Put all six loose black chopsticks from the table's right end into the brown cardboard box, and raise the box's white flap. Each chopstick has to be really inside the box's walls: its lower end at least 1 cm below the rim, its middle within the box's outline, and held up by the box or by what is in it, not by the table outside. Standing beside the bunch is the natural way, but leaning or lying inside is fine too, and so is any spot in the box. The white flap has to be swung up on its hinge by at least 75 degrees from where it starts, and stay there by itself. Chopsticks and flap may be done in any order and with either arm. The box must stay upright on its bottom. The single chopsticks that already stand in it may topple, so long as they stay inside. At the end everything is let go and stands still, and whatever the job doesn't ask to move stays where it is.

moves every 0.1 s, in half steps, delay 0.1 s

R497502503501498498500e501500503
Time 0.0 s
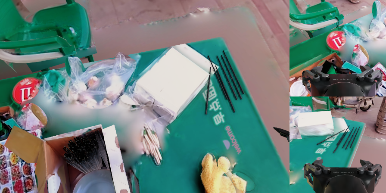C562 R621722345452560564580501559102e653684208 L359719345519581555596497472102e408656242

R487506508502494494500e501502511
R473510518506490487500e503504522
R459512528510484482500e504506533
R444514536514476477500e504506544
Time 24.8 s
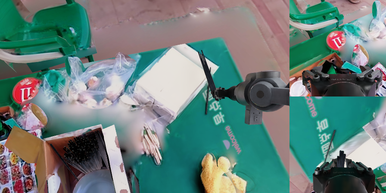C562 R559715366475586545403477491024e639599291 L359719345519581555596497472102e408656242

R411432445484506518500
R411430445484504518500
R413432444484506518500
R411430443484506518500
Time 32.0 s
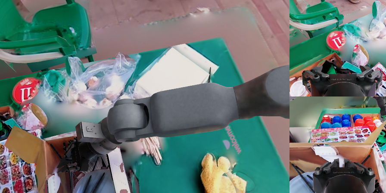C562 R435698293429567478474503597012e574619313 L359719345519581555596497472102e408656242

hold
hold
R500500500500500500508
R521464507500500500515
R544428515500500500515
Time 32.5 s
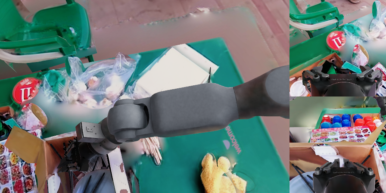C562 R437697293429567478474504596014e577617313 L359719345519581555596497472102e408656242

R549398518501500503511
R544394513
R557406525513488504500
R574416544525476508500e571424475
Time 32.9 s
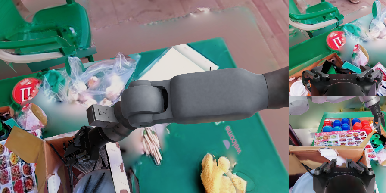C562 R447677297429567478470500596025e589607312 L359719345519581555596497472102e408656242

R583426555528474509500e577430471
R585428556531476508500
R583428553529474508500
R583426553528474509500
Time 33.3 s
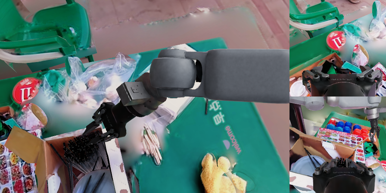C562 R464662307429567477452479585025e604596306 L359719345519581555596497472102e408656242

R582426557528476509500
R584426558528476509500
R547454535517488506500
R515482518506498502500
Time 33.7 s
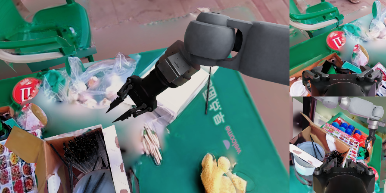C562 R479649317428566478442462572025e614592302 L359719345519581555596497472102e408656242

hold
hold
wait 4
R503510503501502498500e500500500
R513536511505502491500e499502502
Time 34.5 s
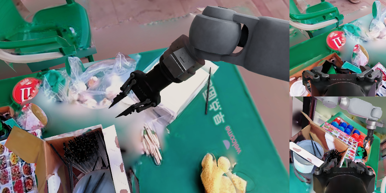C562 R479650317429567478442462572025e615591301 L359719345519581555596497472102e408656242

R529574520510504482500e497504503
R545608530513504475500e492508506
R563636538515504467500e489510509
R582652546520504460500e486512510
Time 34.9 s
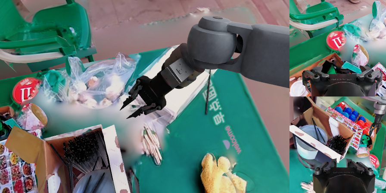C562 R488669325441580488437464569025e614592302 L359719345519581555596497472102e408656242

R599658550523502455500e485512512
R616658551526500454500e485514512
R630652554528498453500e485514512
R635640556530496453500e485516512
